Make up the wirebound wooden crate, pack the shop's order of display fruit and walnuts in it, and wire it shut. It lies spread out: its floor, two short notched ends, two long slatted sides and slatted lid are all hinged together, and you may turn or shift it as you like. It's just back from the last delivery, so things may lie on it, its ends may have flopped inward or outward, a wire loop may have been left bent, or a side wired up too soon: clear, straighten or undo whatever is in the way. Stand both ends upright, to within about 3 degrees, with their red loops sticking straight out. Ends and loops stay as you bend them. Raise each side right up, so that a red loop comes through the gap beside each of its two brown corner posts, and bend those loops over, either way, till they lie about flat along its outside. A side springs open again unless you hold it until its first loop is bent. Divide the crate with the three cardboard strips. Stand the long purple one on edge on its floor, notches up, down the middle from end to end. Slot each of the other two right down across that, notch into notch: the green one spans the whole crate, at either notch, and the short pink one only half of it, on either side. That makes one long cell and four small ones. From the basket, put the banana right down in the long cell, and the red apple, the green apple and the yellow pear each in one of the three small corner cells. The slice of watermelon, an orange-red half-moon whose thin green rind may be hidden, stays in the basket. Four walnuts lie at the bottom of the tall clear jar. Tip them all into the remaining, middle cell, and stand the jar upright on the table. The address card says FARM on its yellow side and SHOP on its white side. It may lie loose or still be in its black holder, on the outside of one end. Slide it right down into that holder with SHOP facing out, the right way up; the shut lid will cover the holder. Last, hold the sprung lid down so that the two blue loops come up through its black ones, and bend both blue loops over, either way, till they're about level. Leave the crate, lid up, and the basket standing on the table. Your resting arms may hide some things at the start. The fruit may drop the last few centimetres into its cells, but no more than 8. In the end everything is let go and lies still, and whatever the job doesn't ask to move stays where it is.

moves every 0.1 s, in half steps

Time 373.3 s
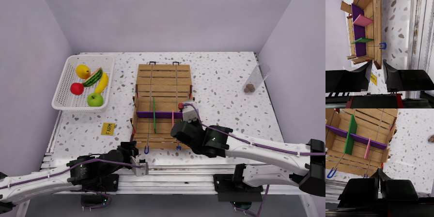C560 R531679329493564577596483523000 L475697315565553554500572430035

R512504498
R512504498
R512502498
R512502498
R512502498
R512502498
R512502498
R510502499
R507504499
R504504499
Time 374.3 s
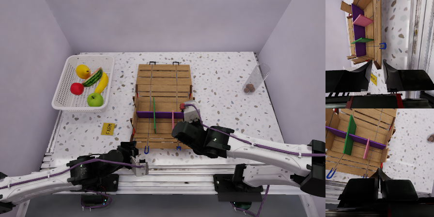C560 R532679329494563578596483522000 L475697315565553554500572430035

R504504499
R504504499
R504504499
R504504499
R503502500
hold
L503502500
L506504500
L511508501
L518510500500502497500
L528508508502502493500
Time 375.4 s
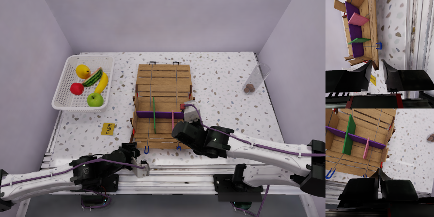C560 R532679329494563577596483522000 L475701314563557553496571430035

L536504514502500490500
L539488525500500487500
L540474532498502486500
L535452541491500484492
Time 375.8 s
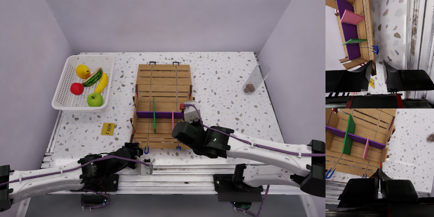C560 R533679329494563577596482522000 L476705317560560552495568427034

L536432543485504482492
L540420542473506481487
L535426538463510484492
L529442531457512489487
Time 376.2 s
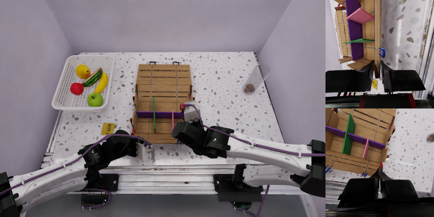C560 R533679329494563577596482522000 L478698324561565545502556417020

L526450528453514490491
L522458523450514490494
L521462522447514490500
L518466521447514490500
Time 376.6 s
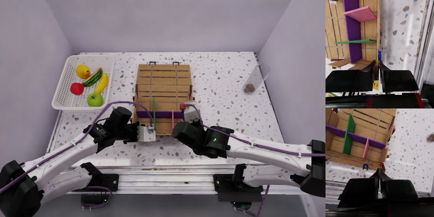C560 R533679329494563577596482522000 L479696330560575526502532405013

L517466520450514490500
R499504498 L517470520450512490500
R499506498 L515470521448512488500
R499522498 L514472522456510488500
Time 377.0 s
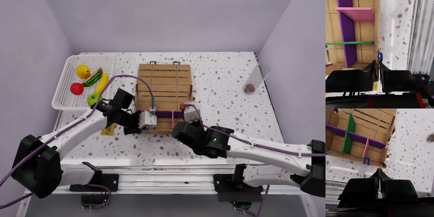C560 R533680329494563577596482522000 L480694333561579503501503400012

R499536498 L511474532464508488500
R493560498 L507478518473508489500
R486572499 L507476505478508490500
R481554503501500507500 L504476502488506489500
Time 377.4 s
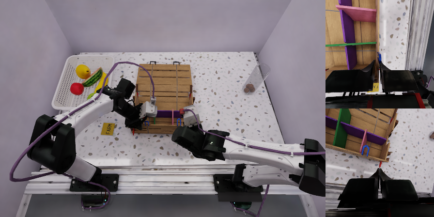C560 R535688328497565576595478522000 L481695337561579490499488401012

R480550504502502509500 L505476503494504490500
R477540507503502513500 L504476505498502488500
R478540505502502512500 L504476505499502490500
R483542504502502509500 L505476506499500490500
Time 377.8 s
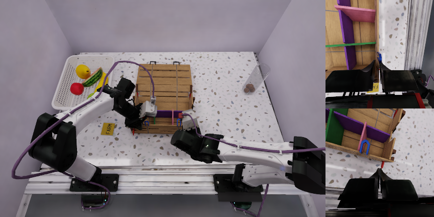C560 R534695328497565576595479522000 L481694337561578488498487401012

R481532505503502510500 L505476506499500490500
R483528504502502512500 L505476506499500490500
R485524504502502509500 L505476506499500490500
R485522504502500509500 L505476506499500490500
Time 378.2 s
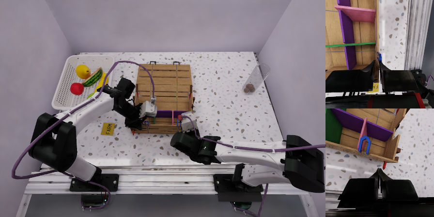C560 R533699328496564577596480522000 L481694336561578488498486401012

R487522506501500507500 L505476506499500490500
R490522503501500507500 L505478506501502492500
R490516503 L504484505502502493500
R488514502 L505490503
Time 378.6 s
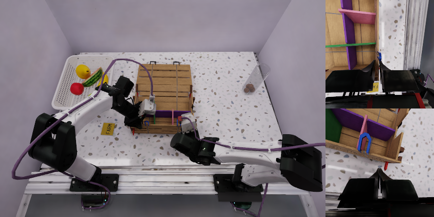C560 R533702328495564577596481522000 L481692337563576488498485401012

R491514502 L504494505
R491512502 L504494505
R493510501 L504494505
R493508501 L504494505
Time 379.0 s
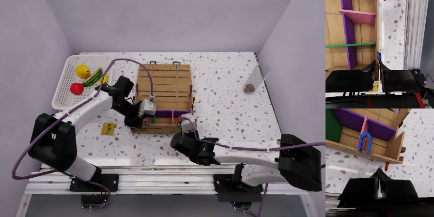C560 R532702329494563577596482522000 L481692337564576488498485401012

R493508501 L504494505
R494508500 L503494503
R494508500 L503496503
R494508500 L503496503
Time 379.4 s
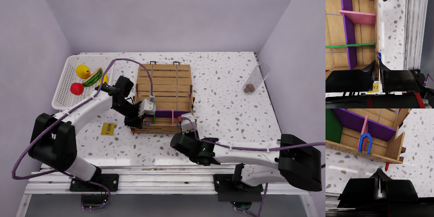C560 R532702329494563577596483522000 L481692337564576487498485401012

R494508500 L503496503
R494508500 L503496503
R494508500 L503496503
R494508500 L503496503
R494506500 L503496503
R496504498 L503496503
R496502498 L503496503
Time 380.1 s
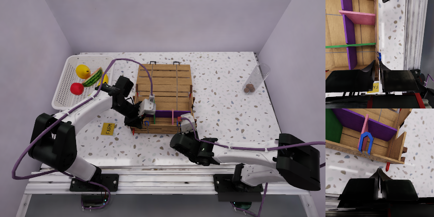C560 R532703329494563577596483522000 L481692337564576487498485401012

L503496503
L503496503
L503496503
L503496503
L501496502
L503496503
L503498503
L501498502
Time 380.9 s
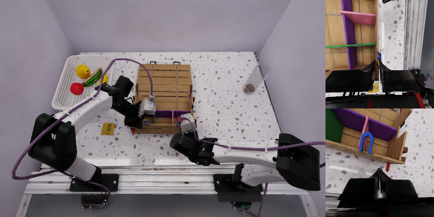C560 R532703329493563577596483522000 L481692337564576487498486401012

hold
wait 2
R503500503
R505500503
R511500509
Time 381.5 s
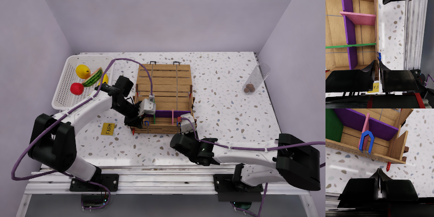C560 R532704328493564577596483523000 L481692337564576488498486401012

R516498513502498499500
R523494518502492499500
R523490518503484500500
R518484519503474503500
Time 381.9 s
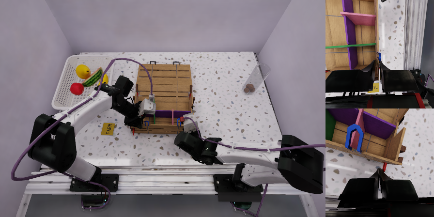C560 R535705329491565575595483526000 L481691337565575488497486401012

R514484520504464505500
R514486520506458500500
R511488519506452498500
R501486517506446498500 L497504500
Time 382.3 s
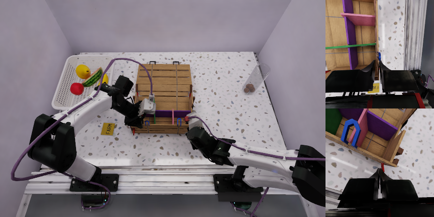C560 R538705331476566572589486543000 L481691337565575488497487401012

R499486517507444496500 L497504500
R497486515507442496500 L497504500
R496486514509442498500 L497504500
R492486512509440498500 L496504498
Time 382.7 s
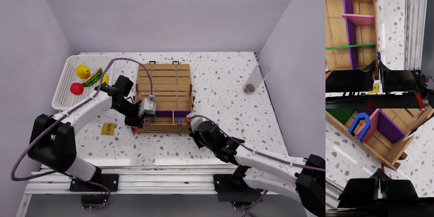C560 R539706332460567563576486563000 L482691337566575488497487401012

R489486512510440499500 L496504498
R488484510511440501500 L496504498
R485484510513438502500 L496506498
R484484509513438502500 L496506498
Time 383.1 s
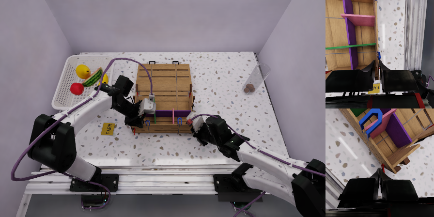C560 R539706333446567551559487580000 L482691337566575489497487401012

R482484507513438502500 L494506500
R480482507511436504500 L494506500
R478476508511436504500 L494506500
R476474509511438507500 L495506497
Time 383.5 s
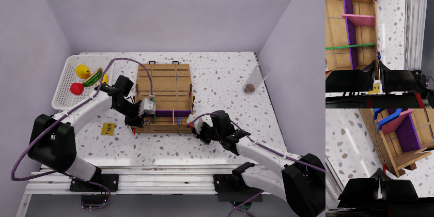C560 R540708332436568535537487592000 L482691337566575489497487401012

R476474509512442508500 L495506497
R478476514512452508500 L495506497
R479480518512460508500 L494506500
R481482524511472509500 L496506498
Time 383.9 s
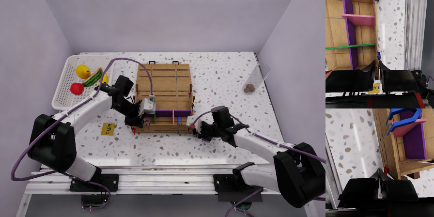C560 R539709332430568522518487597000 L482691337566575489497487401012

R483482527511482509500 L496504498
R483480527511488509500 L495504497
R485478529511492509500 L494504500
R485474529511494509500 L494504500
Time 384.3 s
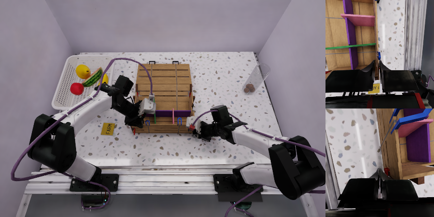C560 R538711332429568518514488598000 L482691337566575489497487401012

R485472529511494509500 L496506498
R487472524512496508500 L496504498
R487472522512496508500 L495504497
R486472512512496508500 L495504497
R487472500512496508500 L495504497
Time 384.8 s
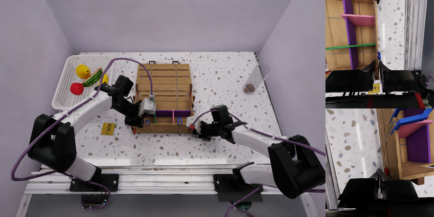C560 R538711332429568518513488598000 L482691338566574489497487401012

R490466488512498508500 L495506497
R495464475511500507500 L495504497
R501458470507504505500 L495504497
R509456467501508504500 L495506497
